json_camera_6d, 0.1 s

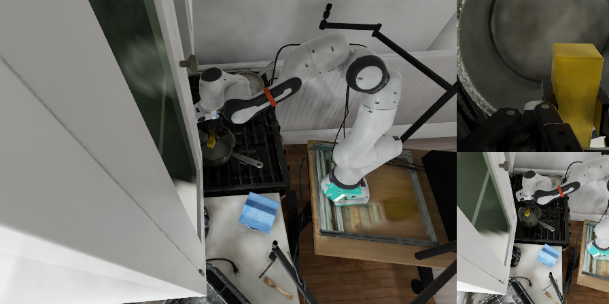R -66 -63 1126, -3 55 83, 96 26 -13, 28. Camera 1129, 0 -51 -86
{"arm": {"position": [-0.066, -0.063, 1.126], "rotation": [0.292, -0.793, 0.534, 0.956, 0.262, -0.134], "gripper": 0.028}}

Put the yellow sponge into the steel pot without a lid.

{"arm": {"position": [-0.065, -0.061, 1.124], "rotation": [0.287, -0.784, 0.551, 0.958, 0.247, -0.147], "gripper": 0.000}}
